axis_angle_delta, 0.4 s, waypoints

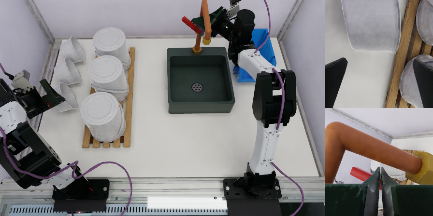R 569 -118 286, 73 68 3, 36 -35 -87, 0. L 305 434 124, 73 -15 -67, 20 -89 42, 87. Camera -171 1 943, 48 1 -88, 0 -100 -1

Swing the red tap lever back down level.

right position: -0.7 2.4 -3.0; rotation: -0.50 0.66 0.57 5.6
left position: 0.0 0.0 0.1; rotation: 0.05 -0.43 0.90 0.2; gripper: 8.7
